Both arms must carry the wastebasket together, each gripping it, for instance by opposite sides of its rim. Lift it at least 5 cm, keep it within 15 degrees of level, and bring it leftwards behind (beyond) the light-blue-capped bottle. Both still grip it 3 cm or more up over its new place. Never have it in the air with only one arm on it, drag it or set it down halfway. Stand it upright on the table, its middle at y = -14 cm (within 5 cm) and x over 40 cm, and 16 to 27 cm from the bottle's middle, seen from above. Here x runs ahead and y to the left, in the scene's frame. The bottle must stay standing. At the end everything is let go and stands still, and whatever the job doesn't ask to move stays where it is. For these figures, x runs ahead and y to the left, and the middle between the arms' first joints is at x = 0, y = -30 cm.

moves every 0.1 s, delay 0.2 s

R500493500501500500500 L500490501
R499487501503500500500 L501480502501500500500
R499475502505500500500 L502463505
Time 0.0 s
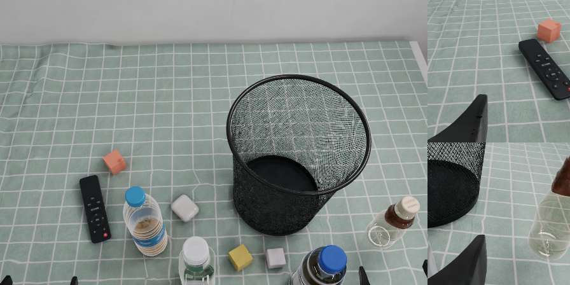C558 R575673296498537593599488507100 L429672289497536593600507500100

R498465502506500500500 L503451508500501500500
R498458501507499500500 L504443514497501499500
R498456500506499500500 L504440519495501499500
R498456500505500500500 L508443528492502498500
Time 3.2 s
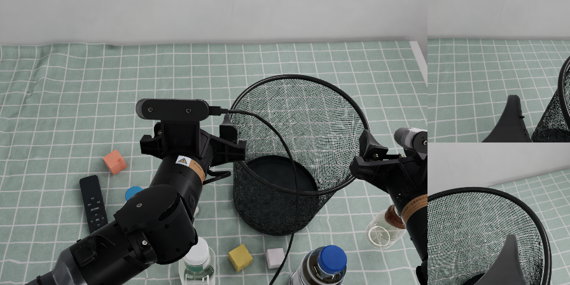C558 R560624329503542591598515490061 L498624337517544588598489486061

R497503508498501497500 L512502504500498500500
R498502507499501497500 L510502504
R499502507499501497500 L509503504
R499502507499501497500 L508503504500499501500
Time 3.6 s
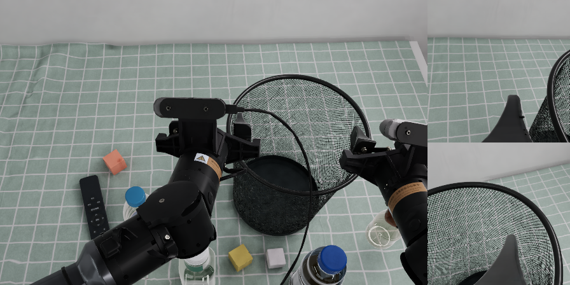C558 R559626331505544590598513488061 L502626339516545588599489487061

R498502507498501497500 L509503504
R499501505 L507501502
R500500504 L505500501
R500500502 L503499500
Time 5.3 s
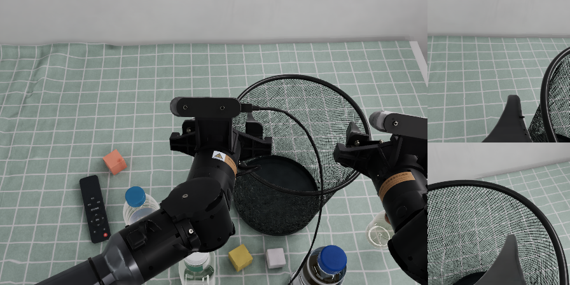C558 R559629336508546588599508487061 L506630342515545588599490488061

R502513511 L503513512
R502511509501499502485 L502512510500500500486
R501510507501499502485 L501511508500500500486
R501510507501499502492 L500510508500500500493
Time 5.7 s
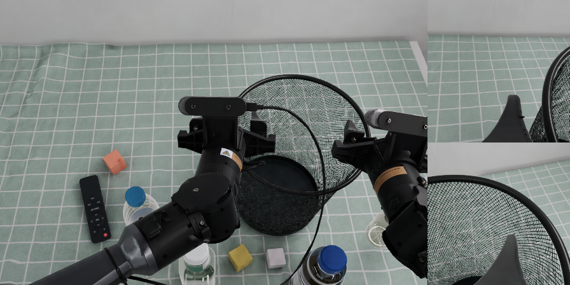C558 R560634340508546589599508487054 L507634346515545588599490489053

R500509506 L500510508
R500508505 L499509507
R501508505500500502490 L499509506499501500490
R501508505500500502490 L499509506499501500490
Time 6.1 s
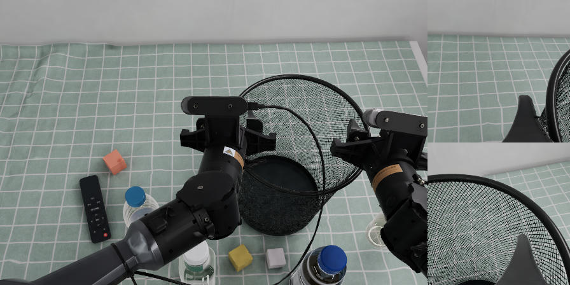C558 R560636342507545589599509488047 L508636348514544589599490489047

R501507503500500502494 L499508504499501500495
R500505501 L499507503
R500504500 L499506502
R500503500 L499506502
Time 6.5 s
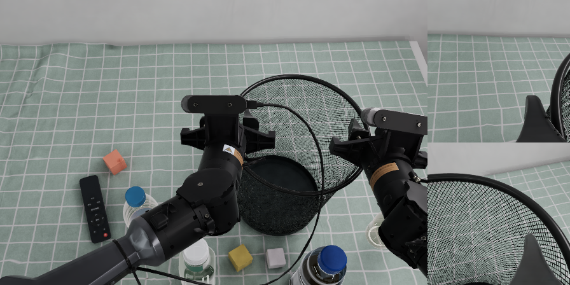C558 R561637343507545589599509488037 L508637349515544588599489489037

R500504500 L499505501
R500504500 L499505501
R500503500 L499504501
L499503501
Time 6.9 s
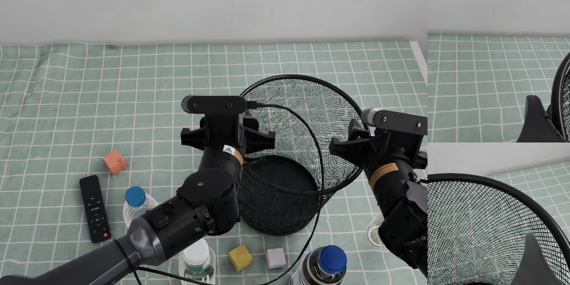C558 R561638343506545589599510488037 L508637349515545588599489489037

hold
hold
hold
hold
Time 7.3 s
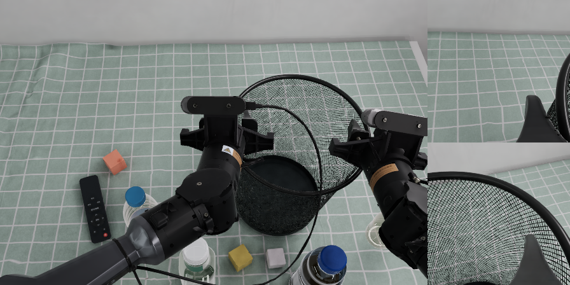C558 R561638343506545589599510488037 L507638349515545588599489488037

R500500500500500500463 L500499500500500500464
R500500499500500500463 L500500500500500500464
R500500500500500500479 L499500500500500501480
R504501499499502500487 L498501500500501503489
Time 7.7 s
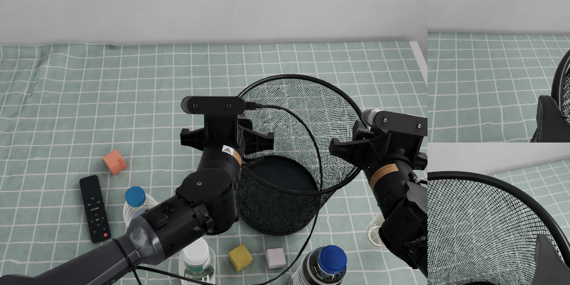C558 R560638343505545589599510490014 L507638350516545588599486490013

R504501499499502500487 L499501500500501503489
R504501499499502500487 L499501500500501503489
R502500500 L499500499501501503490
R502500500 L499501500501500503490
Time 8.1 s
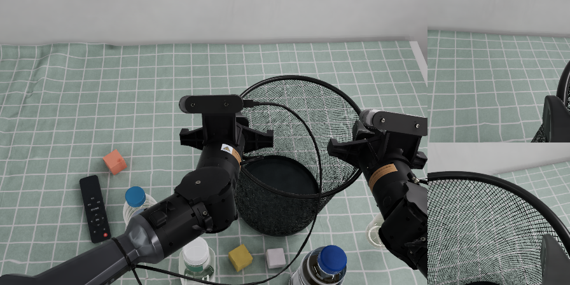C558 R560638343505545589599510490014 L507638350516545588598486489013

R502500500
R502500500
R502500500
hold
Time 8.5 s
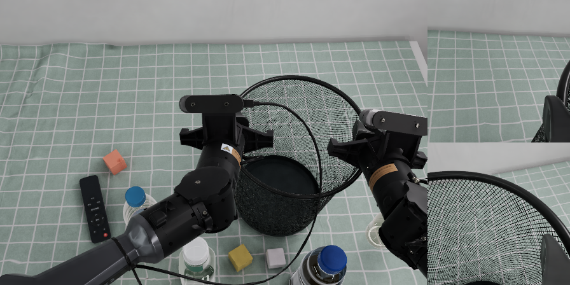C558 R560638343505545589599510490014 L507638350516545588599487489013

R502500500
hold
hold
hold
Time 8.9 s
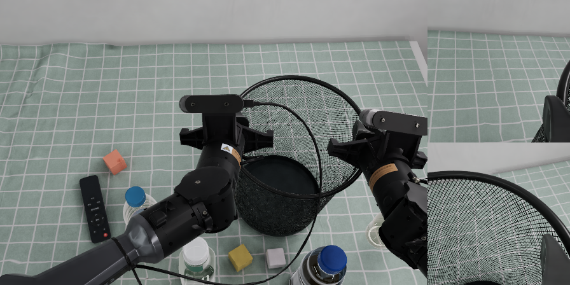C558 R560638343505545589599510490014 L507638350516545588599487489013

hold
hold
hold
R501494500 L499494500
R500488501 L499488500
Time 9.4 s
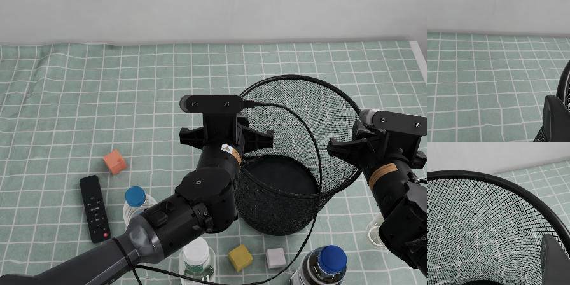C558 R560638343504545589599510490014 L507638350515544588599488489013

R495479504500500500490 L493479503
R491471508 L489471505499499497490
R483465511502499501490 L482463508499497493490
R477461514503497501490 L476458509499496493490
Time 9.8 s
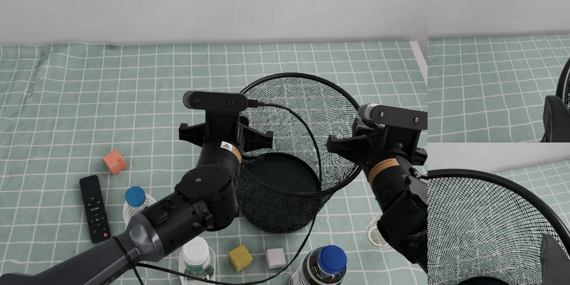C558 R559635344506547588599508489014 L506636351514545588599495486012

R470465518503496502490 L469461510499495492490
R466469521504495502490 L464466511499494492490
R466474520504495502490 L465471510499493492490
R465480521504494502490 L464477511500493491490
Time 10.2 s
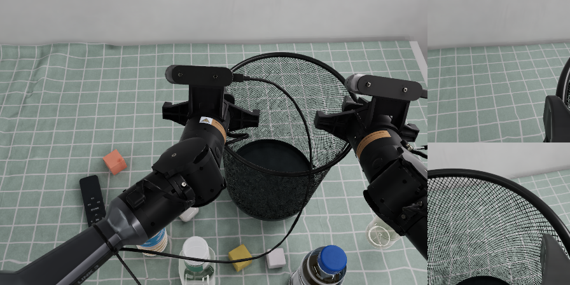C558 R550626350505548588599508490014 L498627355512546588599497489012

R463484523504493502490 L462481511500492490490
R464486523504493502490 L463484511500492490490
R463487523504493501490 L463487510500492490490
R462487524504492501490 L462487511501491489490
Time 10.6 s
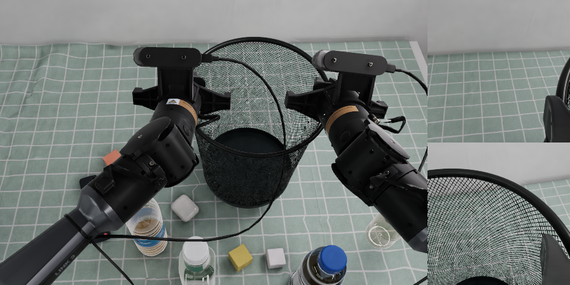C558 R539625357500548587599509495014 L486625359506547588600499494012

R464486523505492501490 L463487510501492489490
R464486523505492502490 L463486510501491489490
R462485524505492502490 L463485510502491490490
R463484523505492502490 L465484509502491489490
